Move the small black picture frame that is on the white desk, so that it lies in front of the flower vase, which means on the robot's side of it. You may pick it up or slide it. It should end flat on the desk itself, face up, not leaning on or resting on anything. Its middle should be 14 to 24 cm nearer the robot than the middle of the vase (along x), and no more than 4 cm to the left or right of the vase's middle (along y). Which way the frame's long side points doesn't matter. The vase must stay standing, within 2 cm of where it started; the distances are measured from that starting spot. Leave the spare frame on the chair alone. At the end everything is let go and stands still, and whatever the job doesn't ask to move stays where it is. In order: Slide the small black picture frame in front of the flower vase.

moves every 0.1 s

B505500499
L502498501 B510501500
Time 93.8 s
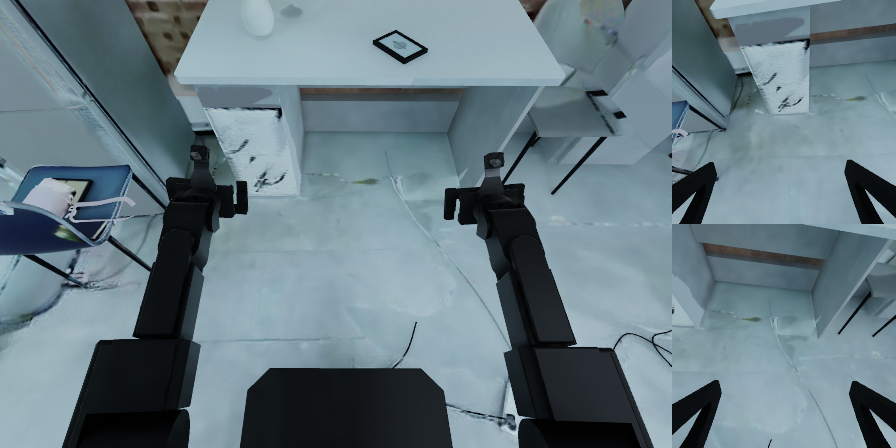C560 R572633348508556583599487499099e577608232 L434630351489554583599514504099e430607234

L503498501 B515501500
L502499501 B519502499
B520502499
B521503500
B521503500
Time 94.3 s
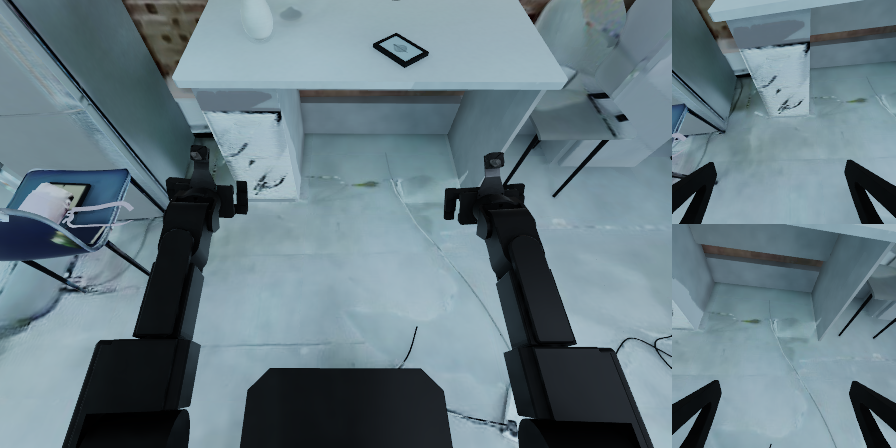C560 R572633348508556583599487499099e577608231 L434630351489554583599514504099e430607234

B521503500
B521503500
B521503500
B520503500
B520503500
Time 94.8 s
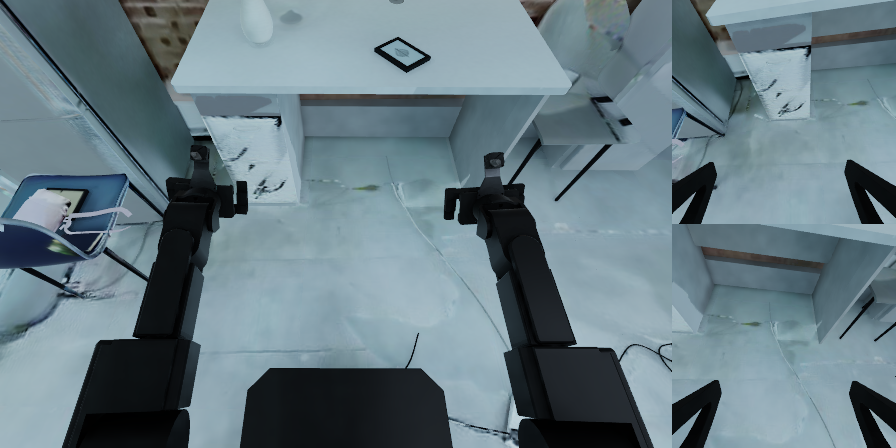C560 R572633348508556583599487499099e577608231 L434630351489554583599514504099e430607234

B520503500
B520504500
B521504500
B521504500
B521503500
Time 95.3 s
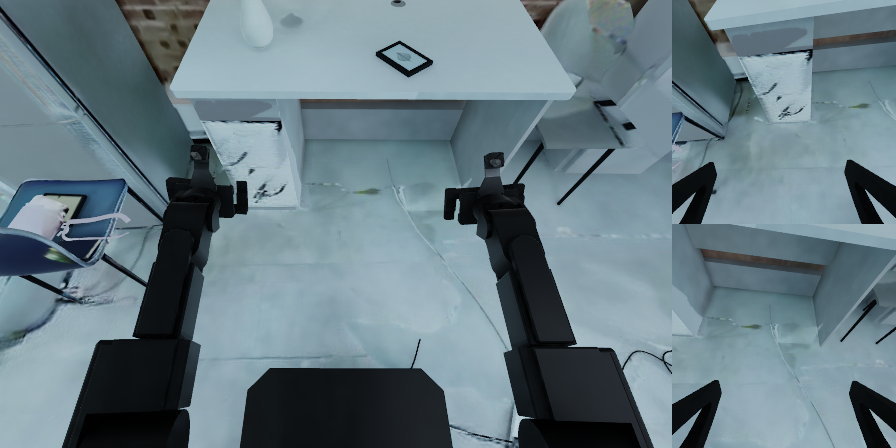C560 R572633348508556583599487499099e577608231 L434630351489554583599514504099e430607234

B521503500
B521503500
B521503500
B521503500
B521503500
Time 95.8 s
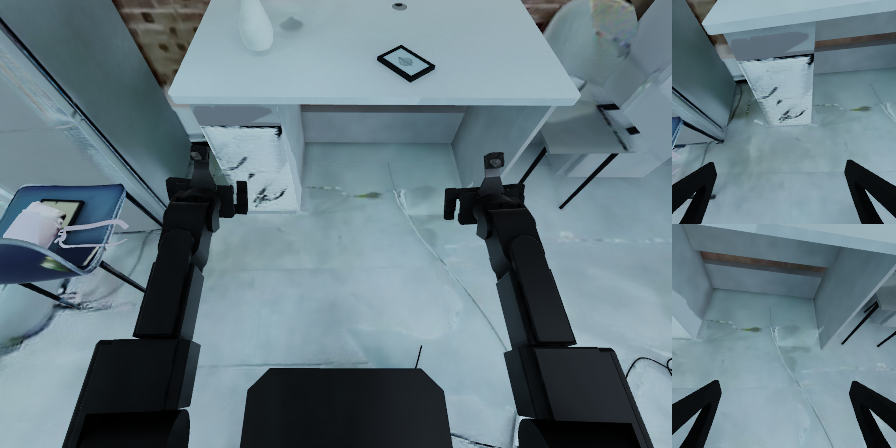C560 R572633348508556583599487499099e577608231 L434630351489554583599514504099e430607234

B520503500
B520503500
B520503500
B520503500
B521503500
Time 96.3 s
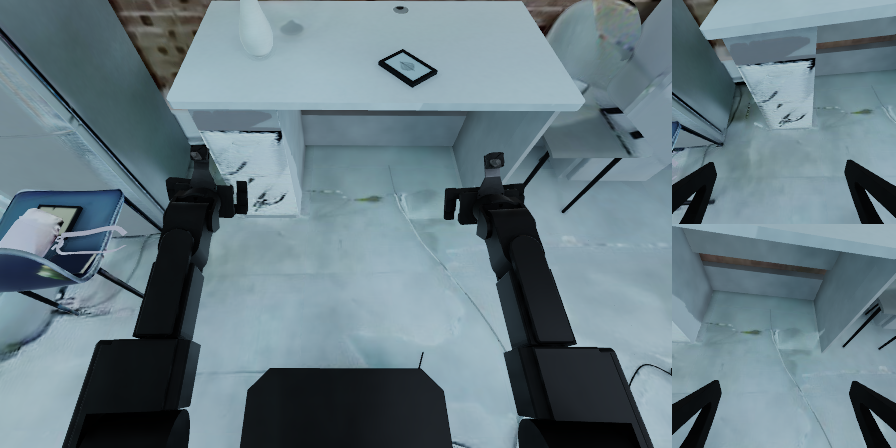C560 R572633348508556583599487499099e577608231 L434630351489554583599514504099e430607234

B521503500
B521503500
B521503500
B521503500
B521503500
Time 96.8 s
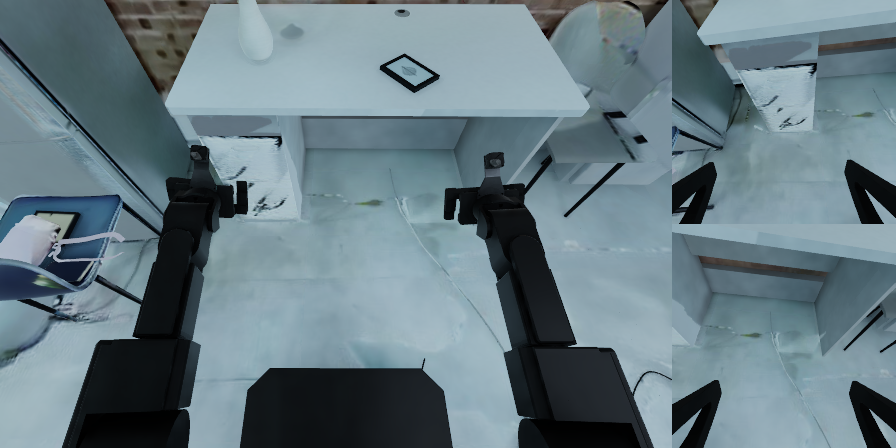C560 R572633348508556583599487499099e577608231 L434630351489554583599514504099e430607234

B521504500
B521504500
B520504500
B520503500
B520503500
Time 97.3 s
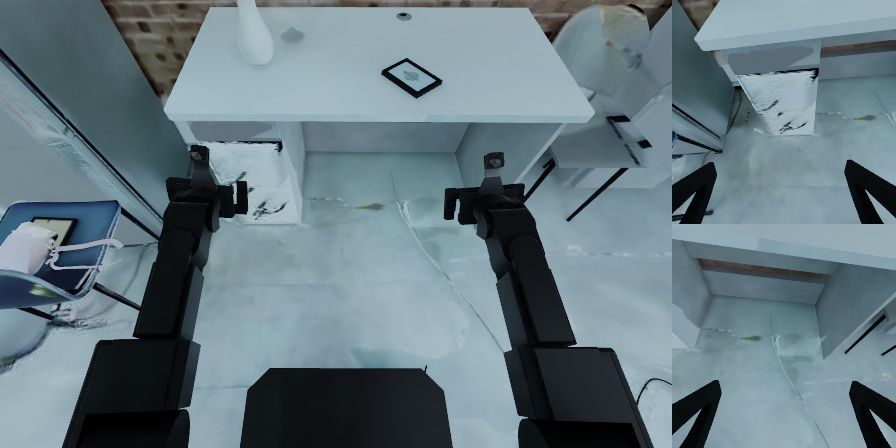C560 R572633348508556583599487499099e577608231 L434630351489554583599514504099e430607234

B521503500
B521503500
B521503500
B521503500
B521503500
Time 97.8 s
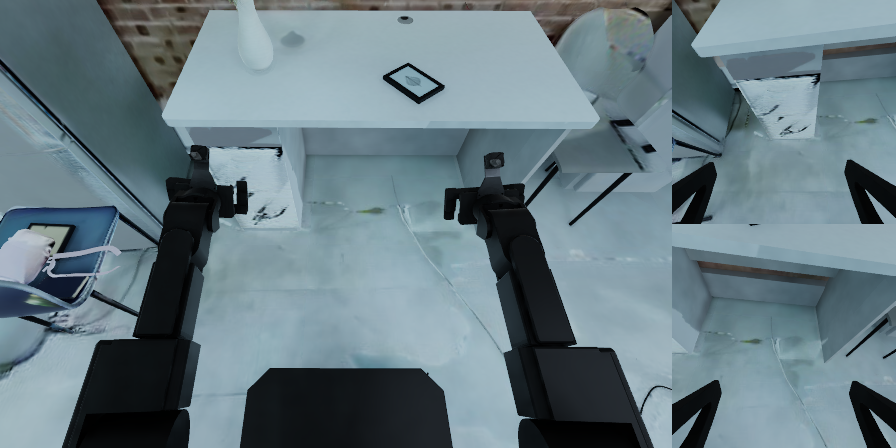C560 R572633348508556583599487499099e577608231 L434630351489554583599514504099e430607234

B521503500
B521503500
B520503500
B520503500
B520503500
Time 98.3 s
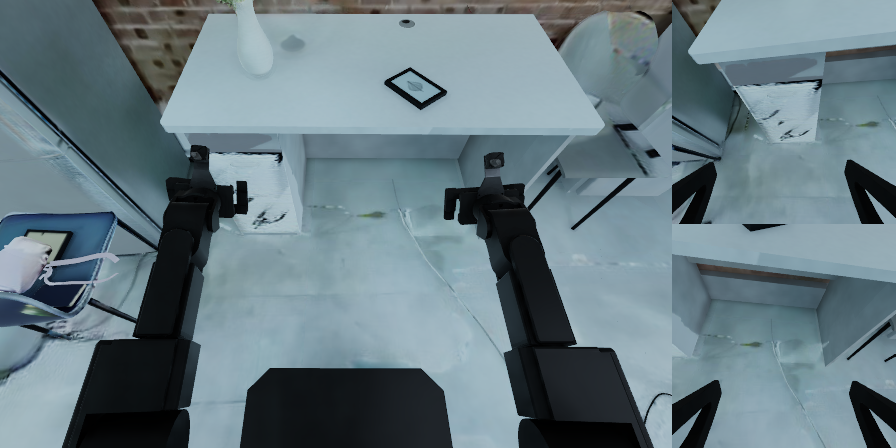C560 R572633348508556583599487499099e577608231 L434630351489554583599514504099e430607234

B521503499
B521503500
B521503500
B521503500
B521503500
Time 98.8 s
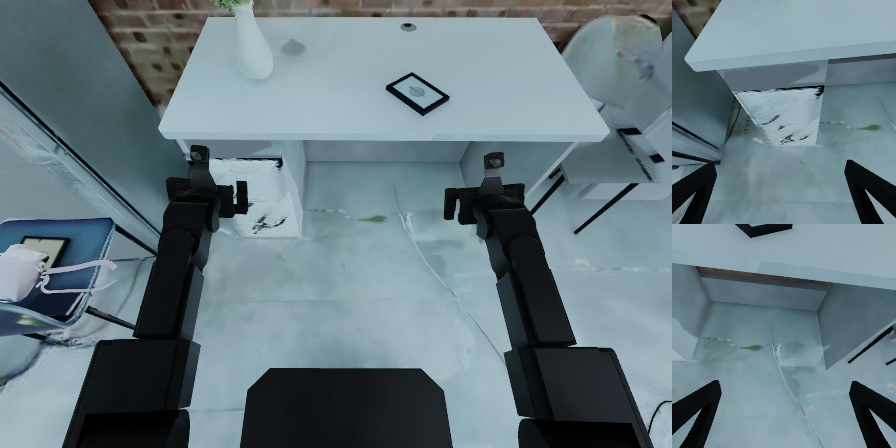C560 R572633348508556583599487499099e577608231 L434630351489554583599514504099e430607234

B521504500
B521504500
B520504500
B520503500
B520503500
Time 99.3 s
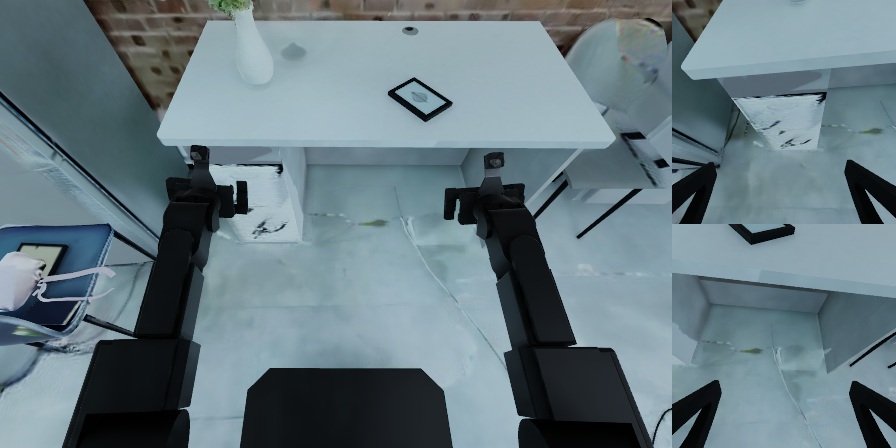C560 R572633348508556583599487499099e577608231 L434630351489554583599514504099e430607234

B521503500
B521503500
B521503500
B521503500
B521503500
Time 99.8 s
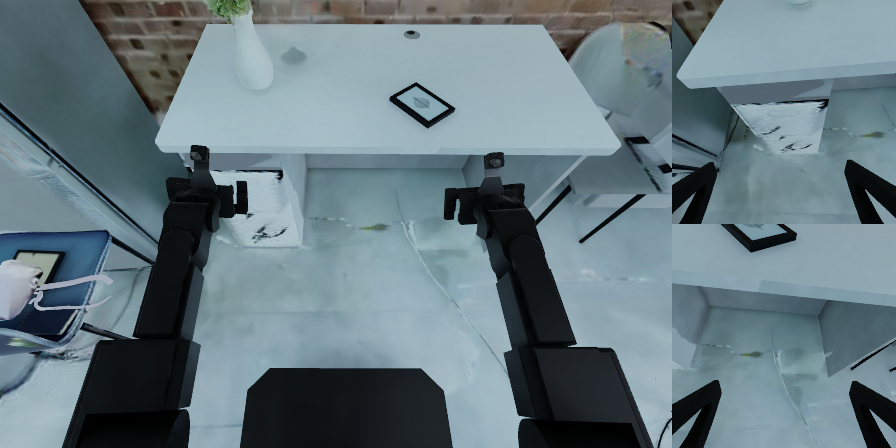C560 R572633348508556583599487499099e577608231 L434630351489554583599514504099e430607234

B520503500
B520503500
B520503500
B521503500
B521503500
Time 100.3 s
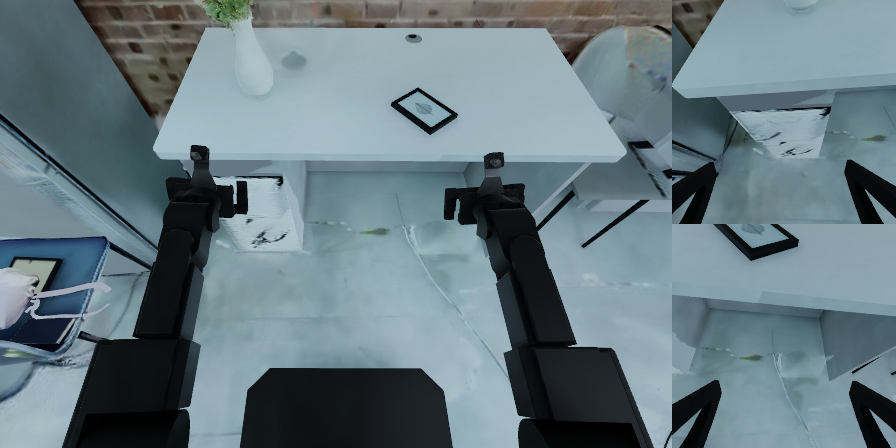C560 R572633348508556583599487499099e577608231 L434630351489554583599514504099e430607234

B521503500
B521503500
B521503500
B521503500
B521504500
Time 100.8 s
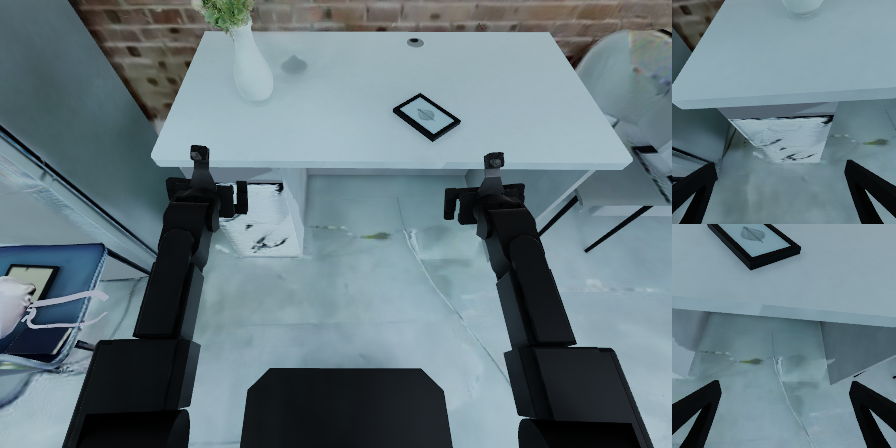C560 R572633348508556583599487499099e577608231 L434630351489554583599514504099e430607234

B521504500
B520504500
B520503500
B520503500
B520503500
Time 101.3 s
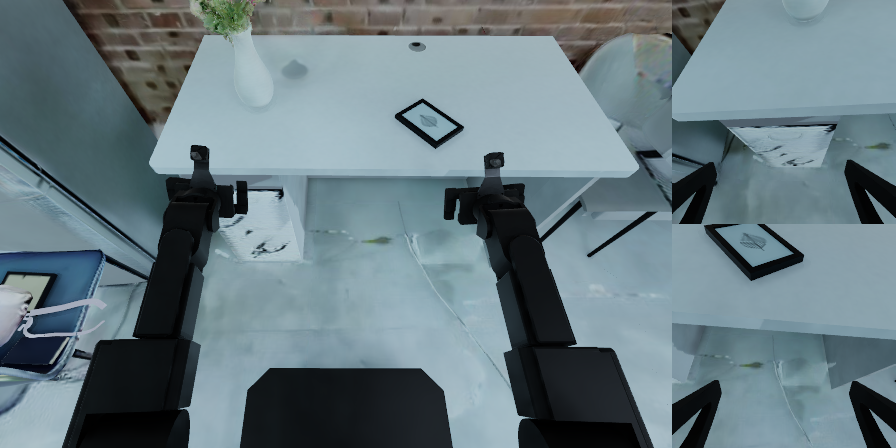C560 R572633348508556583599487499099e577608231 L434630351489554583599514504099e430607234

B521503500
B521503500
B521503500
B521503500
B521503500
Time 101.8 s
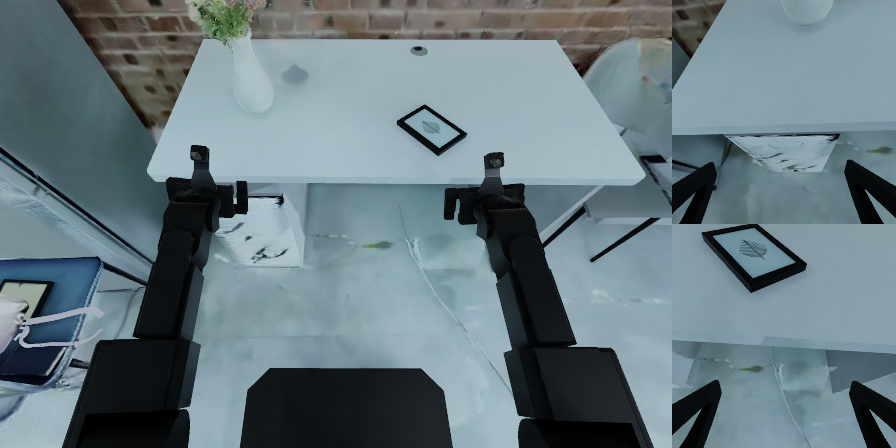C560 R572633348508556583599487499099e577608231 L434630351489554583599514504099e430607234

B521503500
B521503500
B521503500
B520503500
B520503500
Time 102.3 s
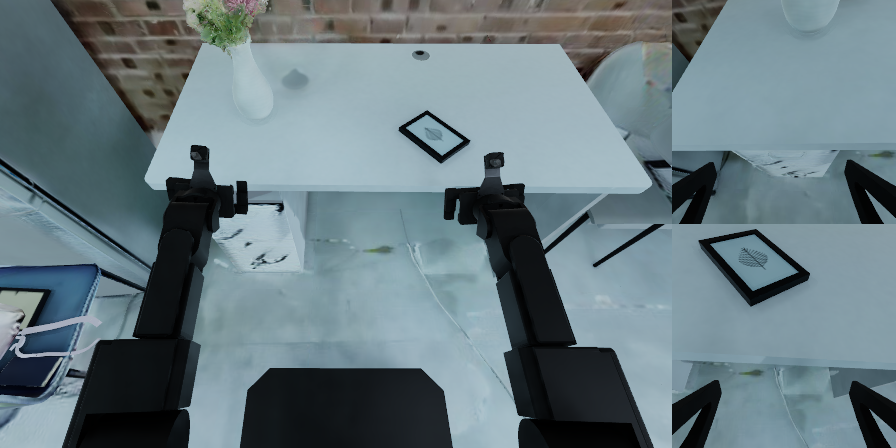C560 R572633348508556583599487499099e577608231 L434630351489554583599514504099e430607234

B520503500
B520503500
B521504500
B521504500
B521504500
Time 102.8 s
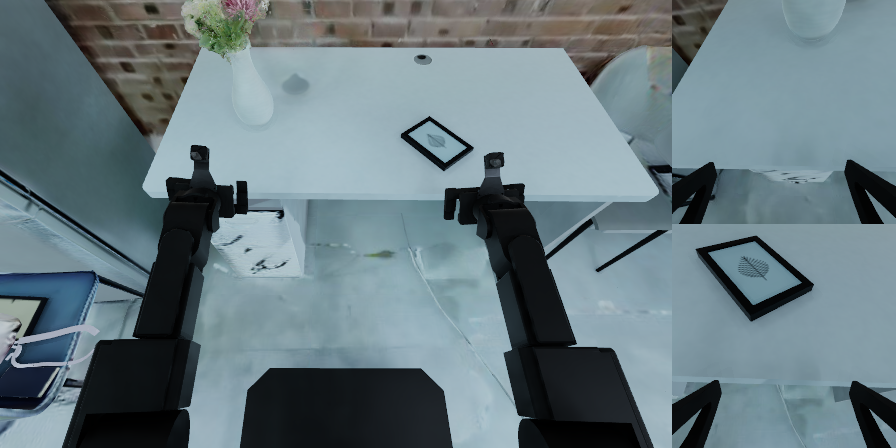C560 R572633348508556583599487499099e577608231 L434630351489554583599514504099e430607233

B516503500
B511502500
B506501500
hold
hold
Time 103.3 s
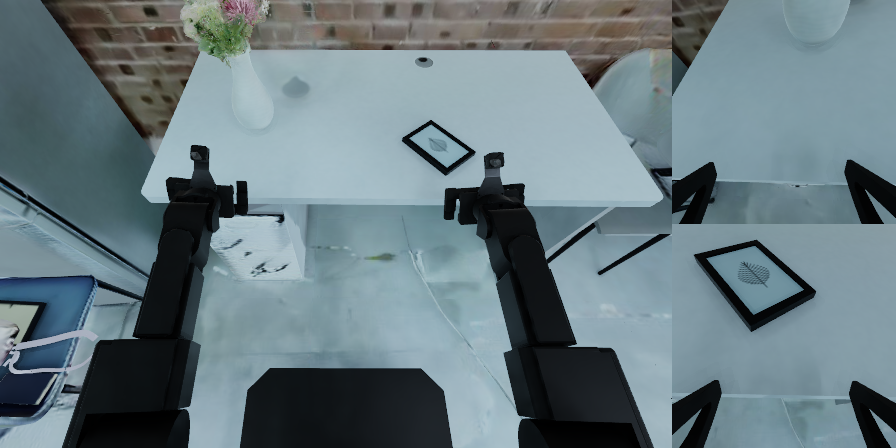C560 R572633348508556583599487499099e577608232 L434630351489554583599514504099e430607234

hold
hold
R499498510500500501460
R497495520499500502460
R496493533498500503460
R494491540499500505460
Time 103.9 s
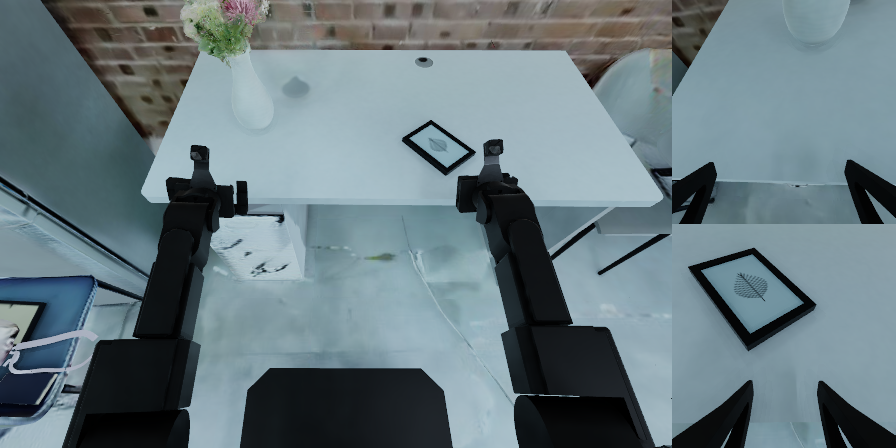C560 R572631356508557582599489499041e577607239 L434630351489554583599514504099e430607234

R493496535499500504471
R492502532498500504486
R492505533497499505500
R492503533498499505500
R494501531499500504500
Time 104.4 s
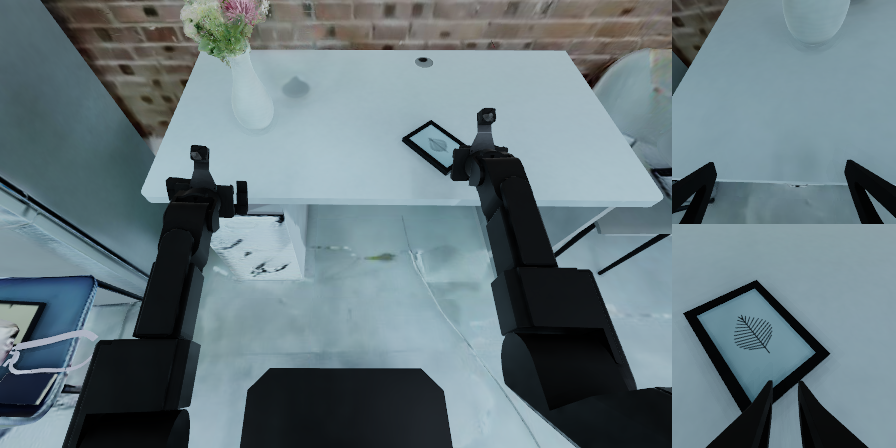C560 R571630372504559581600494499019e576603256 L434630351489554583599514504099e430607234

R493506525498500504500
R492507522497500503500
R493505519498500503500
R494503516499499503500
R494504512498499503500
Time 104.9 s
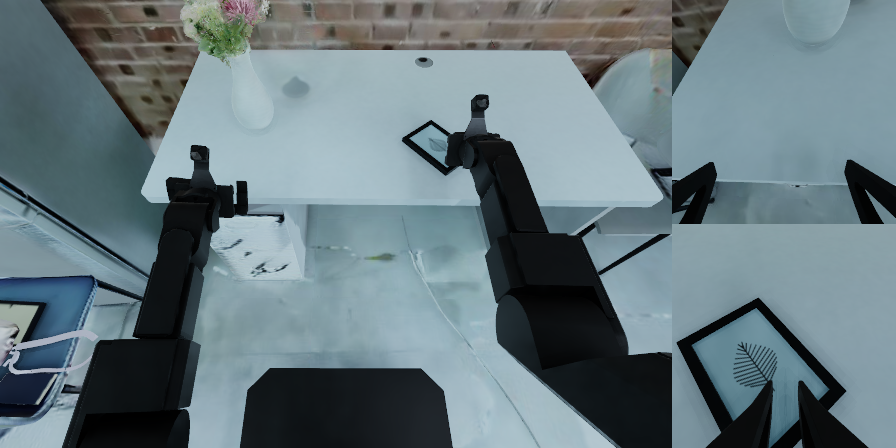C560 R569631382502561580600498499019e575598266 L434630351489554583599514504099e430607234

R495503510
R495501509
R494501509
R493501509
R493501509499500502500
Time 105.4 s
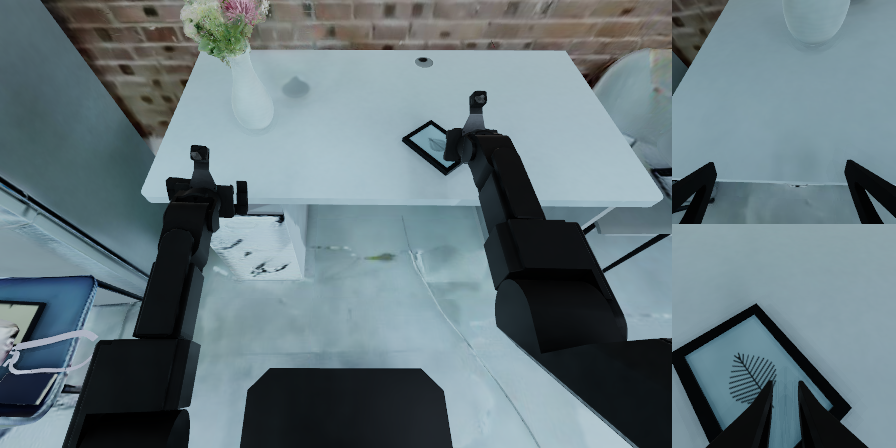C560 R570632385501562579600499499019e575596270 L434630351489554583599514504099e430607234

R493500507
R493500504
R494500502
R495500502
R495500502
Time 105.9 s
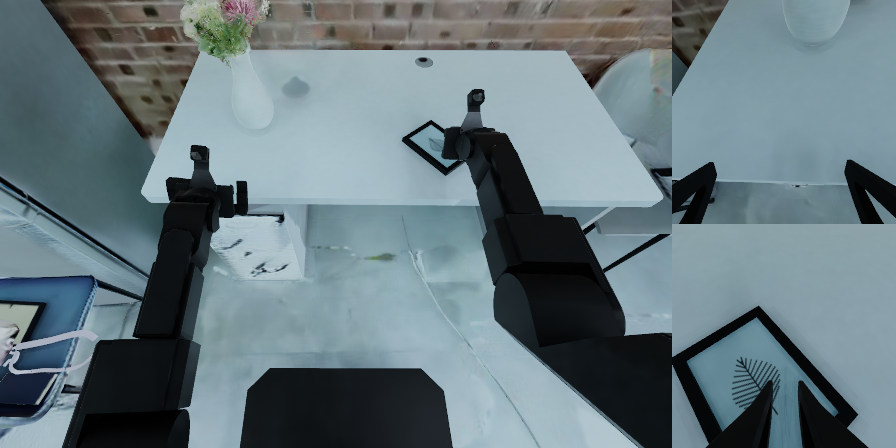C560 R569632386501562578600499499019e574595271 L434630351489554583599514504099e430607234

R496499502
R497499501
R498499501
hold
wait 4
R498506509
